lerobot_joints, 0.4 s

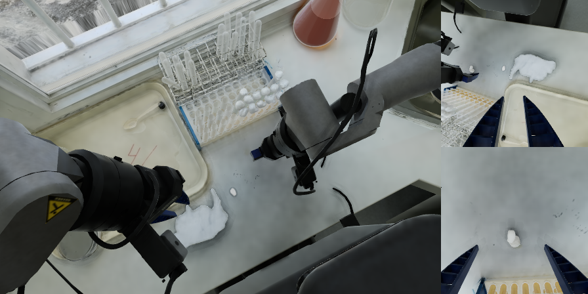R joints 104 -157 -107 -132 103 -82 1, 264 -142 37, 0 0 -100, 6 100 0, 102. L joints -104 82 -70 -116 -45 -86 15, 236 127 255, -27 -28 -92, -28 94 -21, 28. Camera 213 51 751, 17 -8 -98, -44 -90 0
{"right_j1.pos": 104.0, "right_j2.pos": -157.2, "right_j3.pos": -106.6, "right_j4.pos": -131.6, "right_j5.pos": 103.2, "right_j6.pos": -81.7, "right_j7.pos": 0.9, "right_grip.pos": 100, "left_j1.pos": -104.2, "left_j2.pos": 82.2, "left_j3.pos": -69.9, "left_j4.pos": -115.7, "left_j5.pos": -44.7, "left_j6.pos": -86.4, "left_j7.pos": 14.7, "left_grip.pos": 28}

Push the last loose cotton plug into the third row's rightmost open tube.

{"right_j1.pos": 102.0, "right_j2.pos": -157.2, "right_j3.pos": -102.6, "right_j4.pos": -131.6, "right_j5.pos": 104.1, "right_j6.pos": -78.9, "right_j7.pos": 1.7, "right_grip.pos": 39, "left_j1.pos": -104.2, "left_j2.pos": 82.2, "left_j3.pos": -69.9, "left_j4.pos": -115.7, "left_j5.pos": -44.7, "left_j6.pos": -86.4, "left_j7.pos": 14.7, "left_grip.pos": 28}
